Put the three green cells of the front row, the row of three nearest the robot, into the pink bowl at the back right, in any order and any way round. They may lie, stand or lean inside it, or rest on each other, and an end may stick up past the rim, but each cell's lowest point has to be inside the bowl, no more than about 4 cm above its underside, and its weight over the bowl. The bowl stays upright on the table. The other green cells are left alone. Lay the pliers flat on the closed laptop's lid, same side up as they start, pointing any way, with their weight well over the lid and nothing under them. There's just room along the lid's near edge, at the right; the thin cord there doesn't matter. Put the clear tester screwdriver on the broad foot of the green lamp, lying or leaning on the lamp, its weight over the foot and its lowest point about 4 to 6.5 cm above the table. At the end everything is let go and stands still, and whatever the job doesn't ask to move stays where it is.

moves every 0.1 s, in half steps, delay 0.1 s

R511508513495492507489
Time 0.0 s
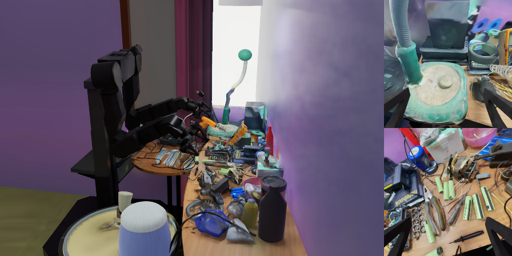C520 R515667648578562489458539418099e415678669 L529664766593536492491502400099e415677788

R523516528491482513489 L500502496
R538526536488476519479e534494438 L500502496
R544526538484474522486e545490427 L500502496
R544528540480470522479 L500504496
R542532542484472524487 L498504496
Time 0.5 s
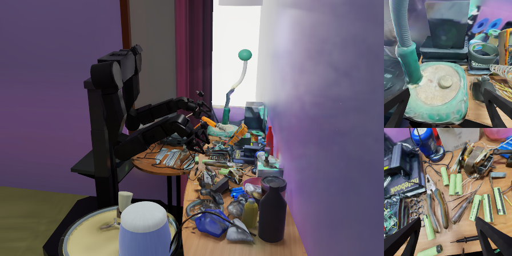C520 R522672656569572496470524408067e422677660 L529664766593536492491502400099e415677788

R543534544486474523479
R544532536482474522486
R540532538482474524479e560474458
R538534536484474524487e562472460
R526522518489484515493
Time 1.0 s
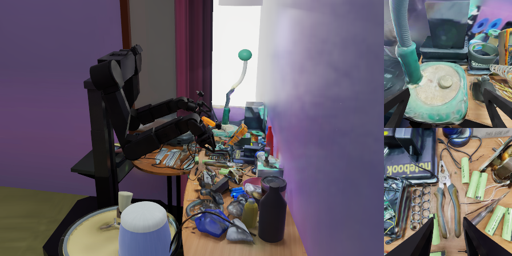C520 R531678666556583500487508401035e433673655 L529664766593536492491502400099e415677788

R520524518493488513500
R519526526491484515500
R525522526491484515500
R517512514495490509500
R509518507499496506500e513490485
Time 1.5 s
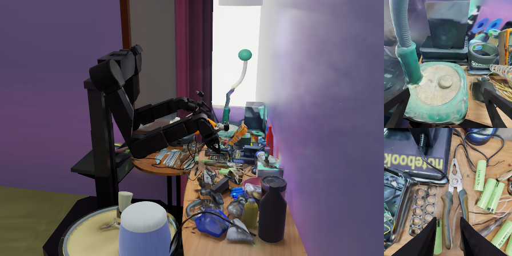C520 R536682671547588499499499400031e442669652 L529664766593536492491502400099e415677788

R500524504e502494484
R502522496
R502518498
R502520502
R500522502
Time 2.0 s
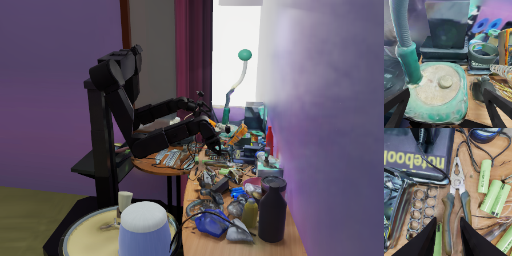C520 R537686671546589499500499400031e443669651 L529664766593536492491502400099e415677788

R498524502
R496516502
R496512502
R496508504
R496508504
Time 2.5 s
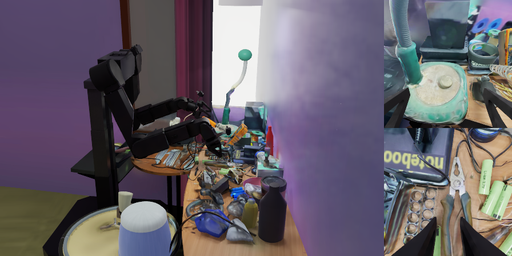C520 R538687671546589499500499400031e443669651 L529664766593536492491502400099e415677788

R496508504
R496508504
R498508500
R498506498
R498504498
hold
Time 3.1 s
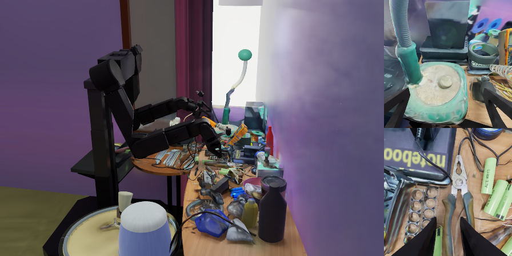C520 R537688671546589500500499400031e443669650 L529664766593536492491502400099e415677788

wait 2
R498514498
R498528498
R496538498
R496536498
R498526500
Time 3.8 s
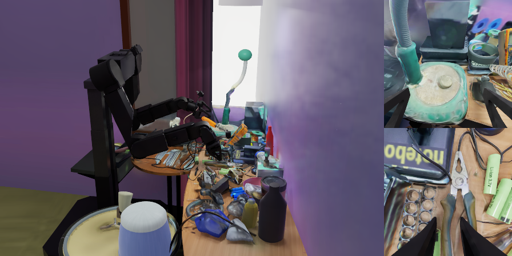C520 R537693671546589500500500400031e442669650 L529664766593536492491502400099e415677788

R498518500
R498516502
R498518502
R500518502
R498514504
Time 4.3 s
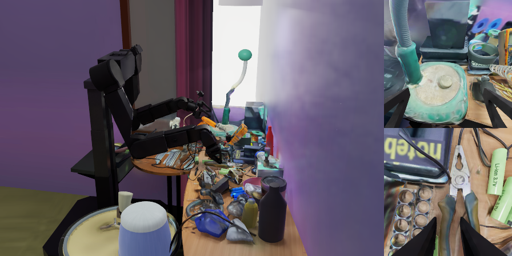C520 R538696670546589499500499400031e441669650 L529664766593536492491502400099e415677788

R496514504
R498514504
R496512504
R494510505
R496508504
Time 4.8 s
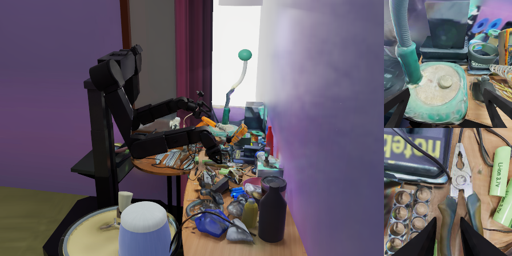C520 R538698670546589499500499400031e441669650 L529664766593536492491502400099e415677788

R496508504
R496508504
R496506504
R498504504
R498500502
hold
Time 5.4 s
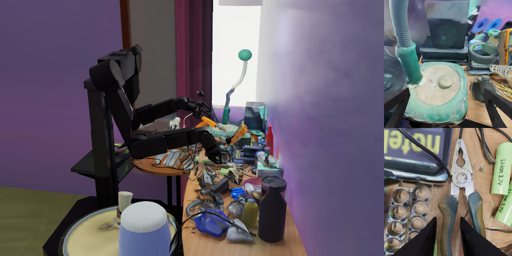C520 R537699670545589499500499400031e441669650 L529664766593536492491502400099e415677788

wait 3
R502498500500502498469
R502498500500502498469
R500498502500500500476
R500498502500500500476
R500498502500500498476
R502464502500496498490
R500432502500492500490
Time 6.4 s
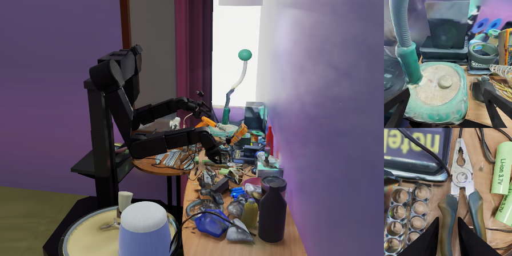C520 R537699670544590499500499400025e441669650 L529664766593536492491502400099e415677788

R514416497499482494490
R529410493501474488490
R538416494501466486490
R536428500501464486490
R529444507501462488490
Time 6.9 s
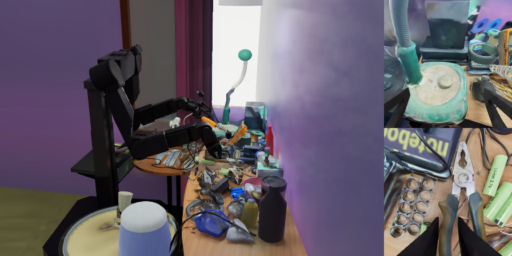C520 R536690668540591509522500402025e444665642 L529664766593536492491502400099e415677788

R527452513501460490490e537458446
R525464491497464494490e536450438
R523476464492466497490
R523480470496470496490
R523478486498468496490
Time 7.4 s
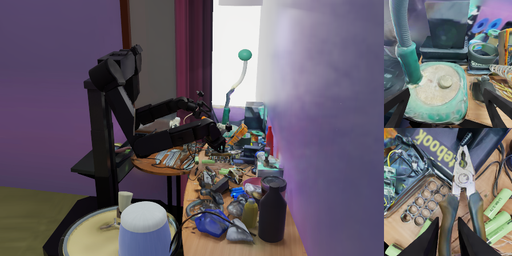C520 R539685671537589525555501417025e450657631 L529664766593536492491502400099e415677788

R523478490498466498490e540444456
R526478481498468496490e544436453
R529480473494468497490
R530482477496468498490
R537486486498468498490
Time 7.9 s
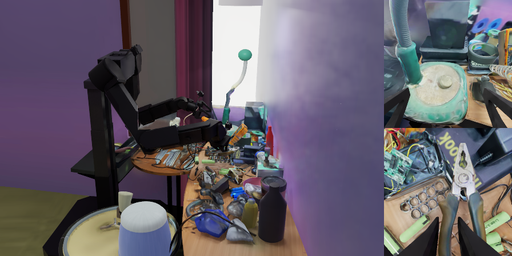C520 R541683672526589537581500441025e459645625 L529664766593536492491502400099e415677788

R543488486498470498490
R547492487498474500490
R543494492498480500490
R536494502498484500490
R526494501498490500490
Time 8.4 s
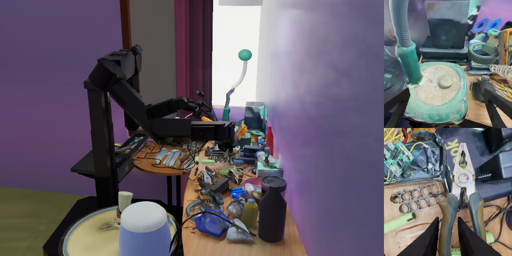C520 R548684672518589543592501461025e470634626 L529664766593536492491502400099e415677788

R524490498498490500490
R526488497498488498490
R530484499498488496490
R528484503498488496490
R526486499498488498490
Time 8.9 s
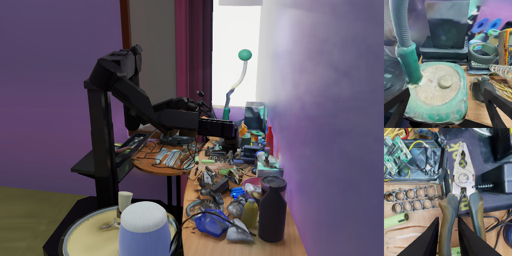C520 R551686673512589545596501473025e479625631 L529664766593536492491502400099e415677788

R522486498498492498490
R517482492
R512482495
R512482495
R512482497
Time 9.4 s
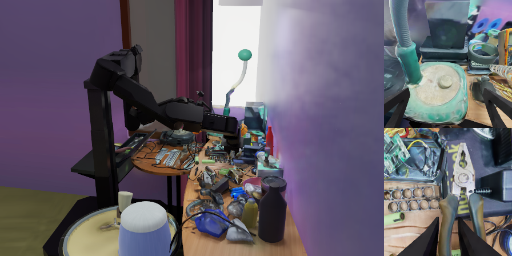C520 R552687673509589544597502476025e483619634 L529664766593536492491502400099e415677788

R512482497
R512482495
R508486495
R504496498
hold
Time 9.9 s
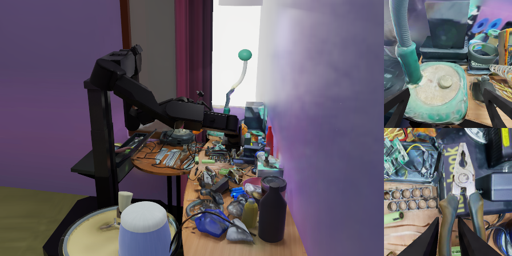C520 R554684673511589545597500476025e483618634 L529664766593536492491502400099e415677788

hold
hold
hold
R503510510
R504520520
R502518524
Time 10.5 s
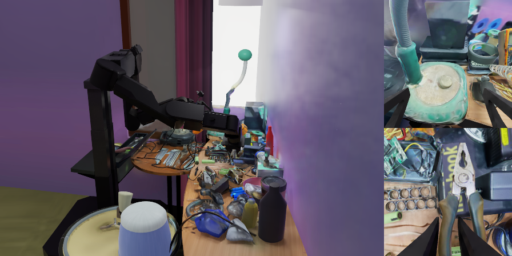C520 R554686673511589544597500476025e484618636 L529664766593536492491502400099e415677788

R501518526
R504516518
R501518514
R501516512
R501512512
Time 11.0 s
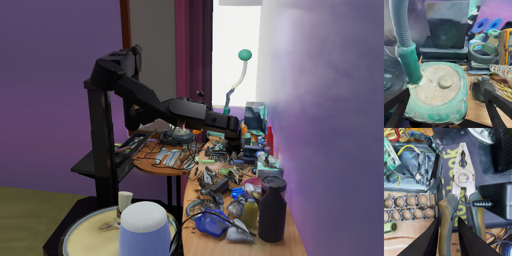C520 R555690677511589545597500476025e486617640 L529664766593536492491502400099e415677788

R501512510
R501512510
R499516508
R499514506
R496510504
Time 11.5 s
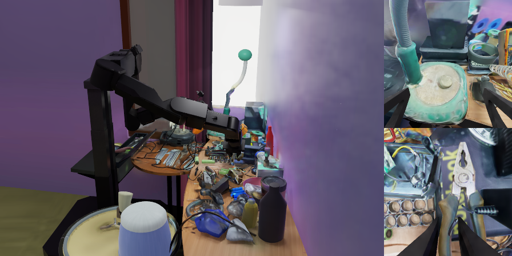C520 R555692678511589545597500476025e487616643 L529664766593536492491502400099e415677788

R494508503498500502514
R496508504500500502508
R497506506502500502507
R494508503
R494508503
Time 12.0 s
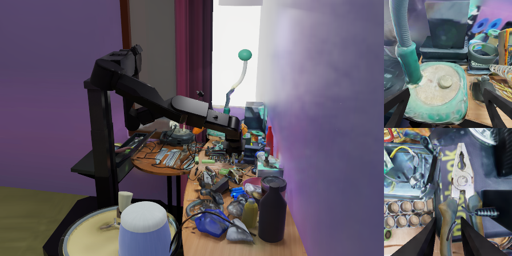C520 R555693677511590543597500476032e488615645 L529664766593536492491502400099e415677788

R494506505
R496504502
R496504502
R496504504
R498502504
